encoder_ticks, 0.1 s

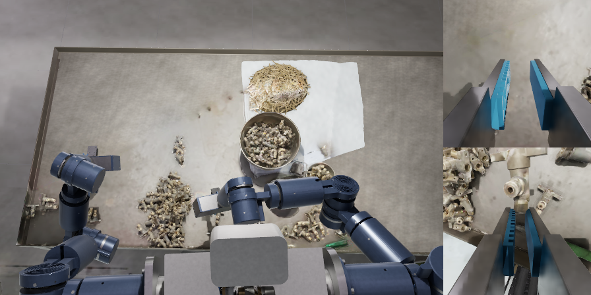R joints 150 -114 6 77 59 -86 -96, 242 67 98, -4 25 -97, 21 -94 -26, 8. L joints -107 -88 113 -133 -3 132 -26, 398 409 158, 30 -2 -95, 1 -100 2, 16. Camera 21 34 1329, 33 0 -94, -4 -100 -1
3753,749,2115,2922,2722,1072,954,8,829,1045,3336,536,2012,3546,1751,16

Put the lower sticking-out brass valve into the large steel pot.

3754,805,2199,3003,2683,981,1098,0,829,1045,3336,536,2012,3546,1751,15
